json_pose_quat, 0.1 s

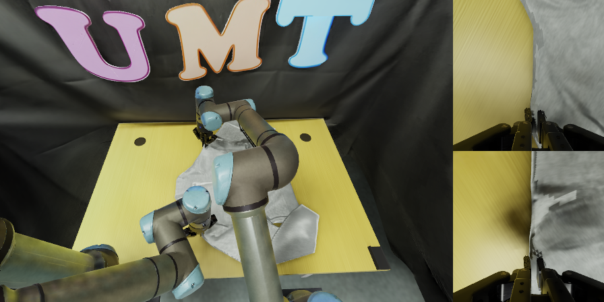R 724 58 37, -7 6 -100, -50 -86 -1, 9. L 277 61 51, 3 4 -100, 45 -89 -2, 9. Camera 15 -21 901, 61 -3 -79, -4 -100 1
{"right": {"position": [0.724, 0.058, 0.037], "rotation": [0.018, -0.965, 0.259, 0.043], "gripper": 0.009}, "left": {"position": [0.277, 0.061, 0.051], "rotation": [0.016, -0.972, -0.232, -0.019], "gripper": 0.009}}

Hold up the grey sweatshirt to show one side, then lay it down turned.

{"right": {"position": [0.724, 0.059, 0.037], "rotation": [0.016, -0.965, 0.259, 0.039], "gripper": 0.000}, "left": {"position": [0.275, 0.061, 0.047], "rotation": [0.013, -0.971, -0.239, -0.016], "gripper": 0.000}}
